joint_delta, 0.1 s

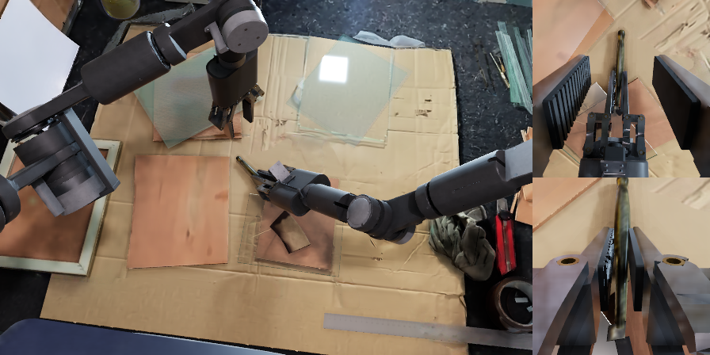R joints -14 85 126 87 -16 -32 -57, 505 30 24, 45 55 -70, 78 -63 1, 10. L joints -148 -105 146 -66 -42 109 -116, 546 77 162, 0 0 -100, 81 -59 0, 43. Camera 49 -49 975, 43 6 -90, 14 -99 0

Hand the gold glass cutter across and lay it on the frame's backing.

R502502498500503500499490 L500500500500500500500502
